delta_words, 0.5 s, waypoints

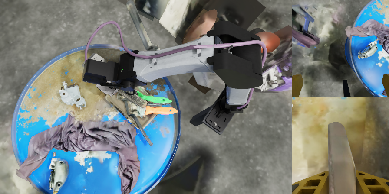R -106 695 231, -35 90 26, 58 -1 81, 25. L -299 434 -204, -37 88 30, 60 -2 80, 94. Camera 742, 4 97 24, 100 -4 0

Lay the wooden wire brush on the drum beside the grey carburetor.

R right 1 up 26 tipaway 0 close 25
